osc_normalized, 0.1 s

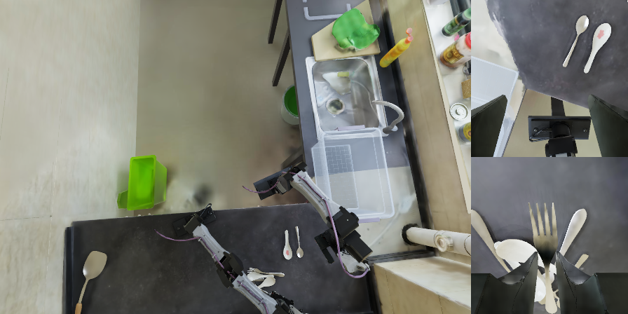R 461 -16 58, 17 14 -97, 65 -76 1, 19. L 278 280 296, 47 0 -88, 3 -100 1, 87. Camera -5 -1 1348, -16 7 -99, 41 91 0

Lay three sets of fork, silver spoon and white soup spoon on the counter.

[0.003, 0.003, -0.009, -0.003, 0.004, 0.000, 1.00, 0.000, 0.000, 0.000, 0.000, 0.000, 0.000, -1.00]
